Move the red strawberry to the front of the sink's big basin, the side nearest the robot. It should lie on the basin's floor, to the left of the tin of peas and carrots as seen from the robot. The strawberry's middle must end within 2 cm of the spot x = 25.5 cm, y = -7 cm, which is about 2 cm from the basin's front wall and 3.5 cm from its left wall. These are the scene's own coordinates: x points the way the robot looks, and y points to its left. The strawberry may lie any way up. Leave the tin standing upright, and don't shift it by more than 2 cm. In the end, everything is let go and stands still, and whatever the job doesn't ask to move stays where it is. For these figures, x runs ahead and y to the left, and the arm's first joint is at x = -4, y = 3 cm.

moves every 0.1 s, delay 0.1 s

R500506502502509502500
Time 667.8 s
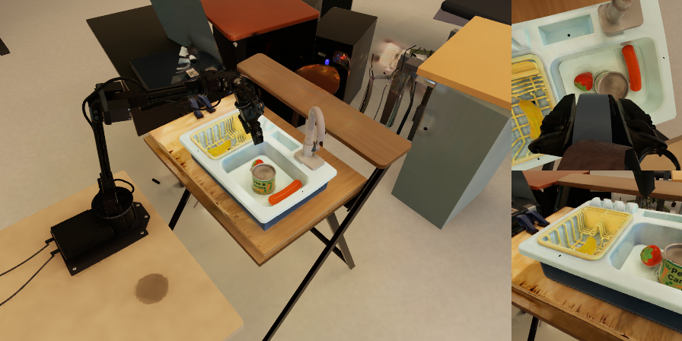C546 R504658434526597496457515589051

R499515503503520505500
R499518503505531506500
R500519502506538506500
R498522501507540506500
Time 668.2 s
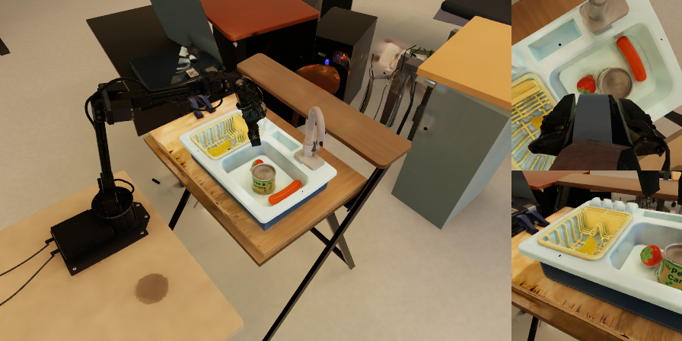C546 R504661435522597496495506600051

R498524500507540505500
R498523500507540503500
R498523500507540502500
R499525502508539501500
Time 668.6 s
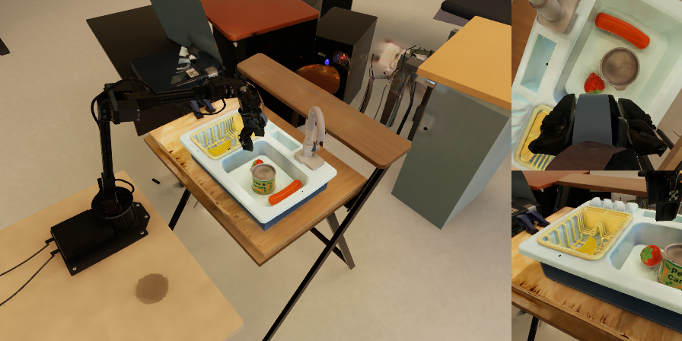C546 R504666436518598498545494589051

R499529503507538500500
R500531501503522501500
R500530499500505502500
R500521498499502502500
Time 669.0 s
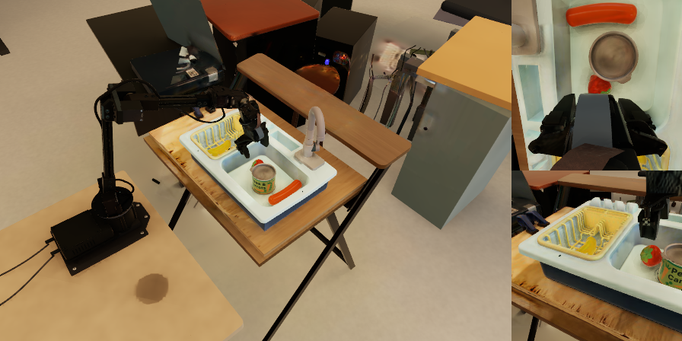C546 R504674437520598500575484564051

R498512497499502503500
R499507498500502502500
R500506498
R499507498499502502500
R499506498499502502500
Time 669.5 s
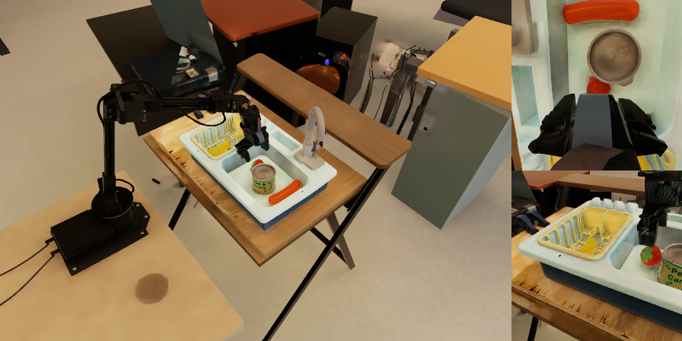C546 R504677437519598500575485564051

R499505499
R500503498
R499502499
hold
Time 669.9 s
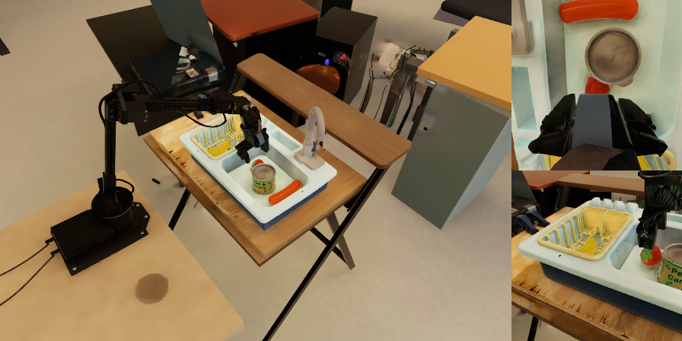C546 R504678437518598500576486564051

hold
hold
R502509497
R504517494
R504524496
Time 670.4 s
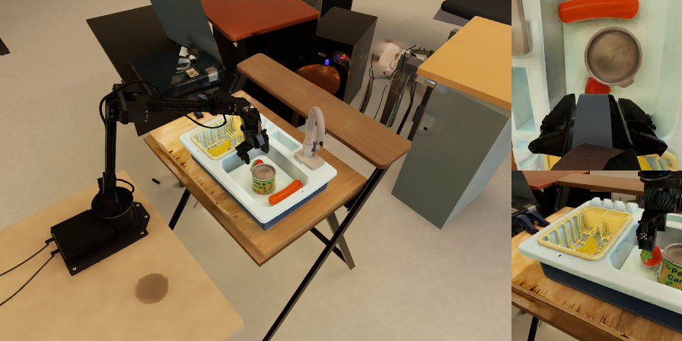C546 R505681437518598500576486564051

R505525496
R504521496
R502516496
R502509497
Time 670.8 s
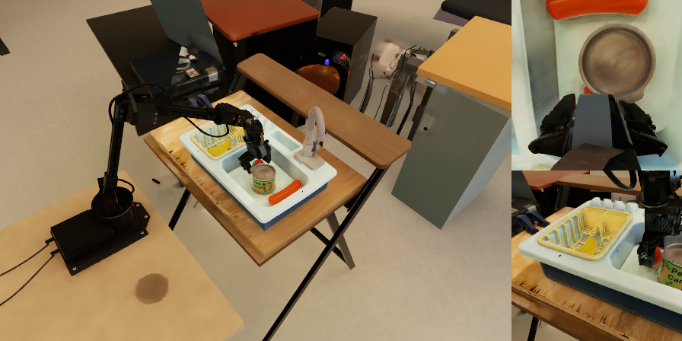C546 R506689437518598499576487563051

R502505498
R502502498500500499460
R501500498500500499460
R501500498500500500461
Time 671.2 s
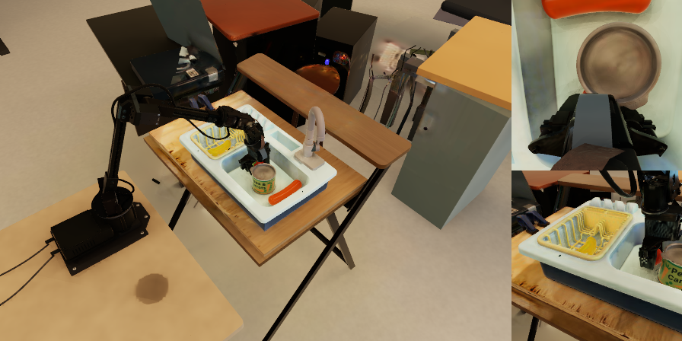C546 R506691437518598500576487563039

R501500499500499500462
R501500498499499500463
R501500498500500500463
R500484501500500499490
R499468503500499498490
R495459501502490498490
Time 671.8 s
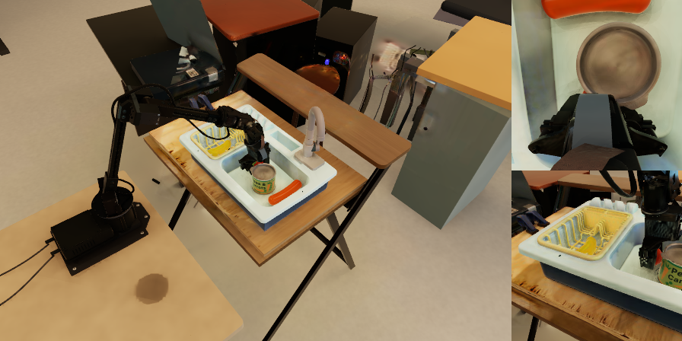C546 R505689436515599498577489563038

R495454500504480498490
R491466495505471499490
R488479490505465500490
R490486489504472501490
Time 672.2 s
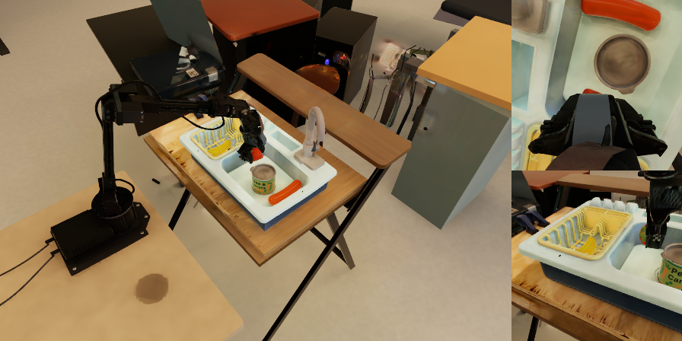C546 R503677436516598508548485586038

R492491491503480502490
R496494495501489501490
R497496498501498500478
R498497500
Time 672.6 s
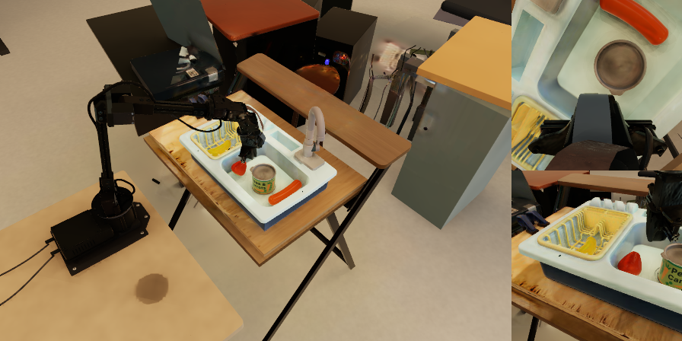C546 R501675433512598514526483595001

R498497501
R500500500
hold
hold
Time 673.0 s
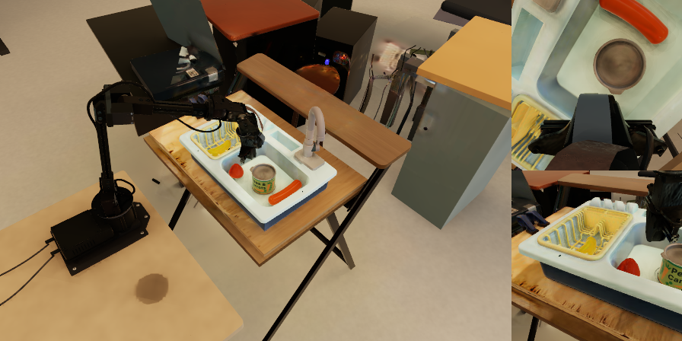C546 R501675433512598514526483595000

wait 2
R497500502495504506540
R494499504491507511540
R490501504487510518539
R486505504486512523520
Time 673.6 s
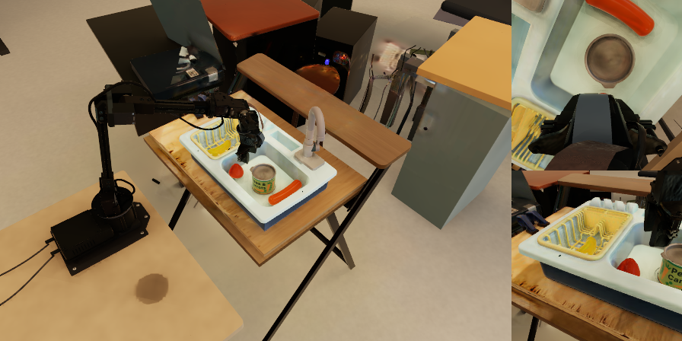C546 R499673431502600507536493593038

R489515505491506515507
R492523504497501505500
R495516502
R498506502
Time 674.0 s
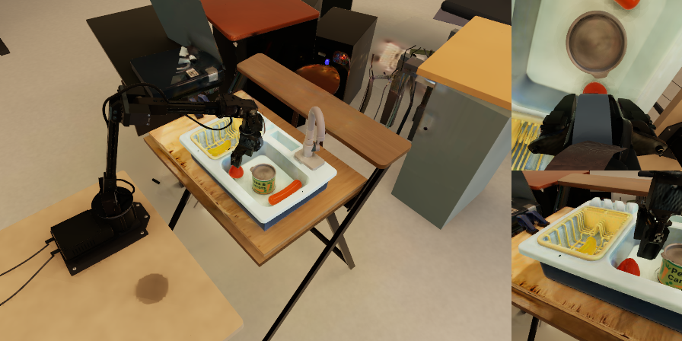C546 R494678431485599498544509590050

R500502504
R500502504
R500502503
R500502503
R500502503
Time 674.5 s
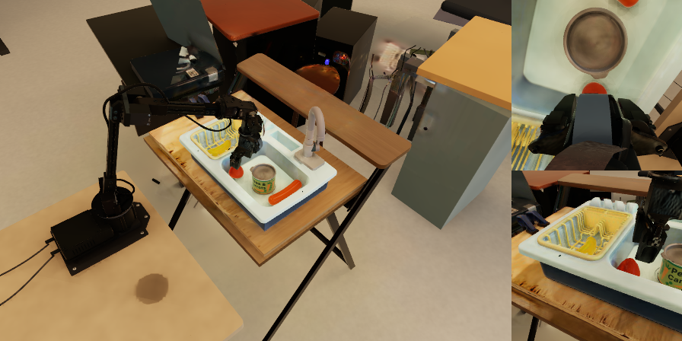C546 R494678432485599498544509589050

R500501502
hold
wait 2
R499508499
R498516498
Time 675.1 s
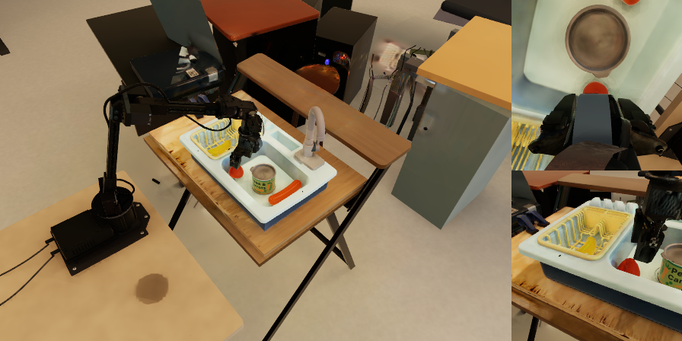C546 R494679432485599498544509589050

R497513498
R497512499
R497512499501499500500
R496513499
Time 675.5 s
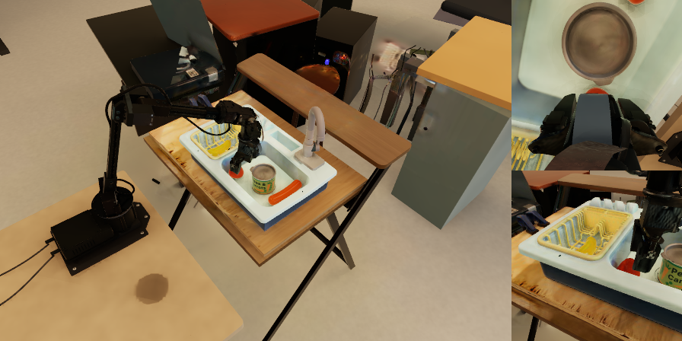C546 R494685432486599498544508589050

R496510500
R497506500
R498506500
R498507500
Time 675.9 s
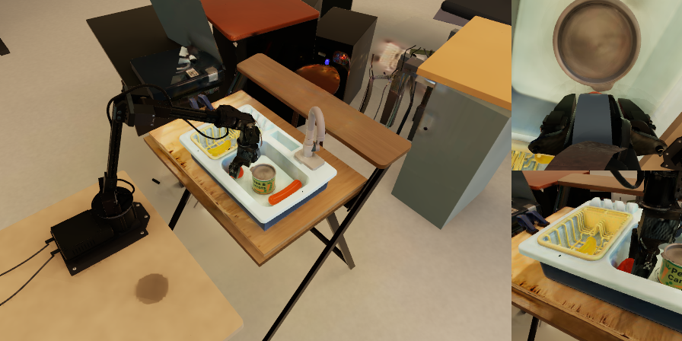C546 R493688431486599497544508589050

R497508500
R497506501
R498504501
R498503500
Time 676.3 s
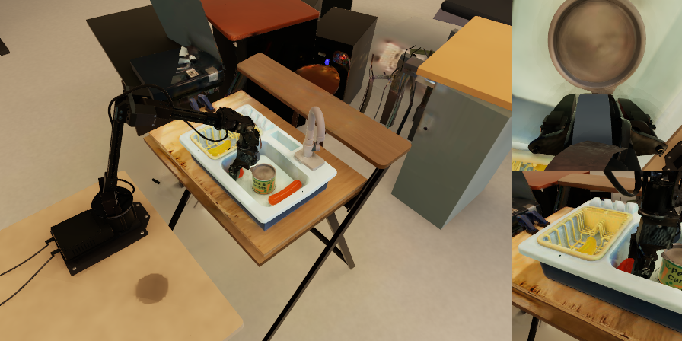C546 R493690431486599497544508589050

R498502500500499501460
R498502501500499501460
R499501501501500501462
R499501501501500501463
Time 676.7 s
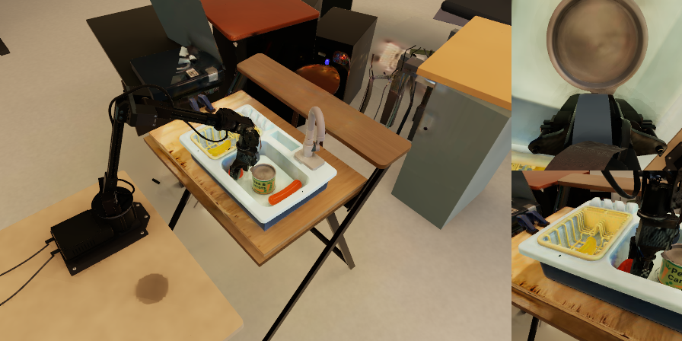C546 R493691431486599497544509589037

R499501500500499501463
R499501500500499501463
hold
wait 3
R503488500501498500490
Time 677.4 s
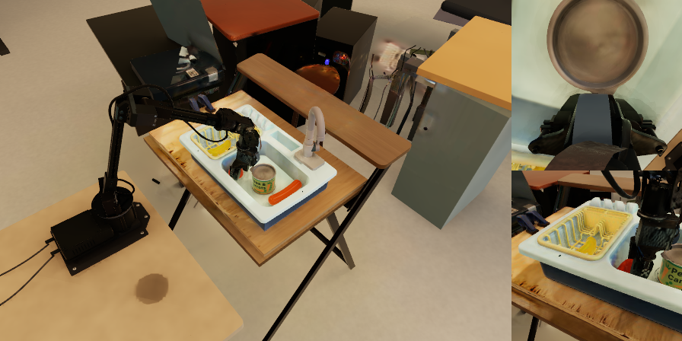C546 R493691431486599497544509590037

R506475499502497499490
R507469496503493499490
R508466494505488498490
R506472493505488498490
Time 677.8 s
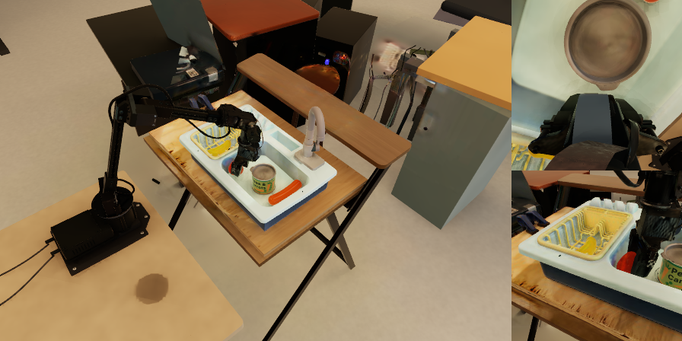C546 R494684432484599497529508595037

R506479491504489499490
R504487493503495499490
R502492496
R501494497
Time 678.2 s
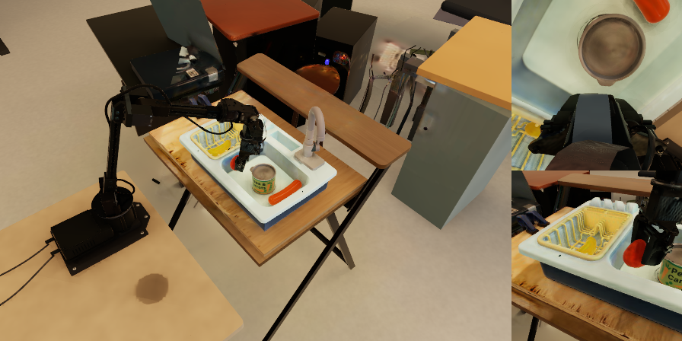C546 R495680430484599498518505598037

R501494497
R501494497
R501494497
R501496498
R501498499
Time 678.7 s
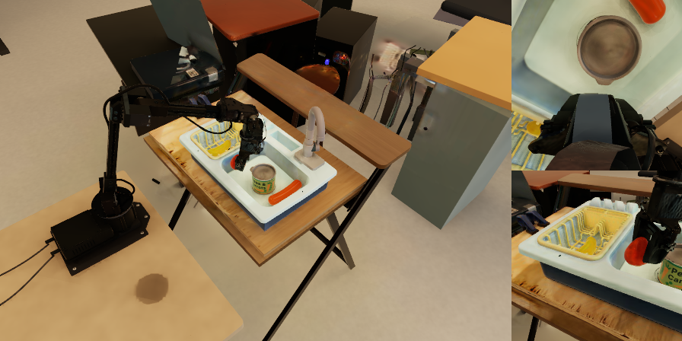C546 R495679430485599499520504598037

hold
hold
R498506496502491502490
R497513492504482504490
R497521492504483503490
